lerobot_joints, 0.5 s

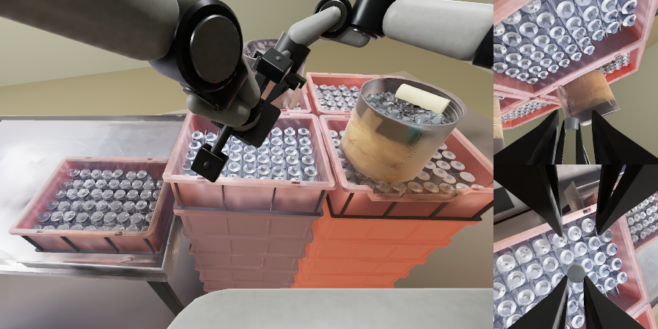R joints -73 33 -58 -86 13 -30 -78, 479 42 1168, -21 49 -84, 41 83 38, 13. L joints -131 43 -115 -121 -56 -17 -33, 430 69 1168, 70 -1 -72, 38 85 36, 28. Torso joints 709. Base. Camera 65 62 1432, 70 0 -71, 0 -100 0
{"right_j1.pos": -72.6, "right_j2.pos": 33.2, "right_j3.pos": -58.2, "right_j4.pos": -86.2, "right_j5.pos": 13.4, "right_j6.pos": -29.7, "right_j7.pos": -78.1, "right_grip.pos": 14, "left_j1.pos": -131.5, "left_j2.pos": 43.1, "left_j3.pos": -114.9, "left_j4.pos": -121.3, "left_j5.pos": -56.0, "left_j6.pos": -17.5, "left_j7.pos": -33.5, "left_grip.pos": 31, "t1.pos": 708.6, "forward.pos": 0.0, "left.pos": 0.0, "turn_left.pos": 0.0}

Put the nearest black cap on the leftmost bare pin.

{"right_j1.pos": -72.8, "right_j2.pos": 33.2, "right_j3.pos": -57.8, "right_j4.pos": -86.2, "right_j5.pos": 12.9, "right_j6.pos": -29.7, "right_j7.pos": -78.1, "right_grip.pos": 8, "left_j1.pos": -128.8, "left_j2.pos": 41.8, "left_j3.pos": -113.3, "left_j4.pos": -119.3, "left_j5.pos": -58.9, "left_j6.pos": -17.8, "left_j7.pos": -33.8, "left_grip.pos": 32, "t1.pos": 708.6, "forward.pos": 0.0, "left.pos": 0.0, "turn_left.pos": 0.0}
